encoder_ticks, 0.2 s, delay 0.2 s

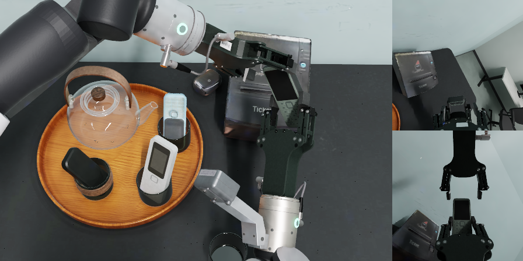R joints 10 15 -42 -91 -31 19 -51, 527 -103 264, 91 -10 40, -37 -66 66, 47. L joints -86 25 74 -69 -142 56 26, 544 -64 321, 15 -75 -64, -41 -64 65, 70. Camera 96 16 848, 54 2 -84, 4 -100 0
2161,2220,1568,1008,1697,2267,1473,47,1071,2332,2895,1261,428,2688,2344,70

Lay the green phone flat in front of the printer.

2115,2198,1586,928,1760,2340,1522,3,1060,2404,2844,1218,533,2771,2241,70
